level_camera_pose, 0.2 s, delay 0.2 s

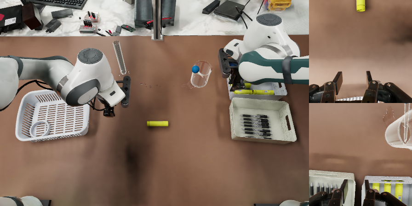R 330 769 504, 1 100 0, 2 0 100, 33. L -195 802 407, -1 100 0, 0 0 -100, 47. Camera 937, -2 88 48, 100 2 0
R583692376501600500502500600033 L451700352499600500500500400047

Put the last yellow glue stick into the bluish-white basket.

R558695359500600500502500600033 L422697353500600500500500400048
